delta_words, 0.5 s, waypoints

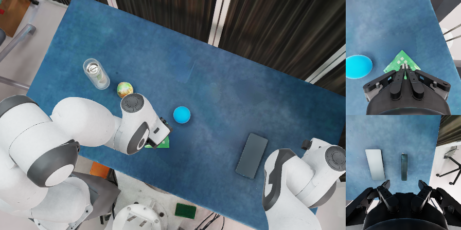R 403 1346 54, -4 99 -9, 92 0 -39, 85. L -73 1446 195, 16 97 -19, -68 -3 -73, 1. Camera 1473, -1 98 19, 100 1 0

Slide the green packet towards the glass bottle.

R right 0 tipaway 0 open 1 L left 48 down 8 away 5 tipnear 3 close 1
